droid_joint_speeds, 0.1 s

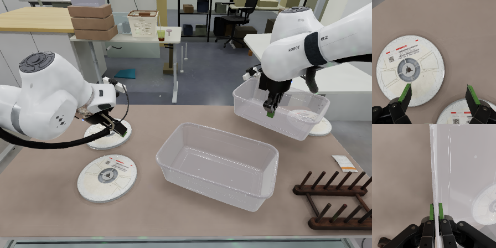R joints 11 -4 2 -128 -10 127 -27, 521 -323 118, 9 -13 -99, 74 -65 16, 7. L joints -19 -16 0 -158 1 171 15, 471 237 82, 45 -16 -88, -52 -85 -11, 88. Camera -83 6 544, 78 -3 -62, -2 -100 2

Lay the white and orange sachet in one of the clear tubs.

[0.16, 0.00, 0.11, -0.05, 0.06, 0.16, -0.39, 1.00, 0.00, 0.00, 0.00, 0.00, 0.00, 0.00, 0.00, 0.00]
